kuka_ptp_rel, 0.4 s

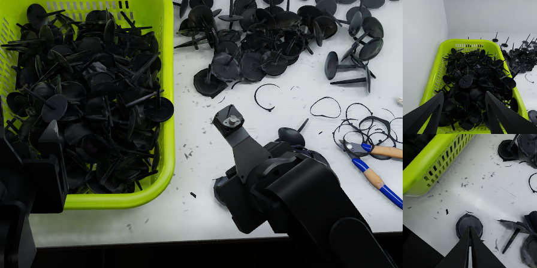R joints -11 6 26 -100 -11 2 72, 421 -47 56, 51 28 -81, 49 -87 0, 2. L joints 8 -21 -20 121 13 21 -56, 442 181 207, 90 -12 -42, -13 -99 0, 54. Camera 119 38 780, 46 -6 -89, -13 -99 0

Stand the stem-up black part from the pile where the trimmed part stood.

R: PTP_REL {A1 0.01, A2 0.02, A3 0.11, A4 0.03, A5 0.06, A6 -0.07, A7 -0.07}
R: GRIP(0.0)
L: GRIP(55.0)
